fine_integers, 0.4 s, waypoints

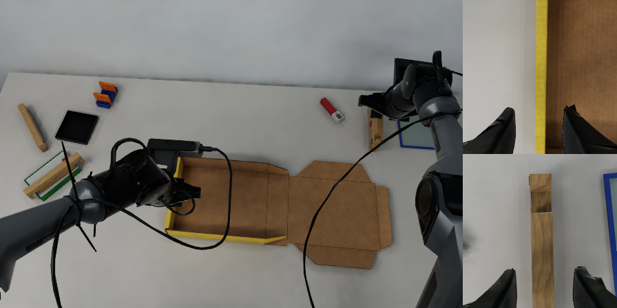R 519 -343 78, 33 -3 -94, -11 -99 0, 34. L 287 114 97, 26 1 -97, -1 -100 -1, 30. Camera 14 -31 821, 45 3 -89, 6 -100 0
51914,-34278,7779,30759,-1654,5232,3442,28688,11357,9694,-31072,162,-4062,2974

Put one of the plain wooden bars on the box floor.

52196,-34204,6075,30779,-1508,5260,3358,28697,11369,9691,-31069,139,-4062,3014
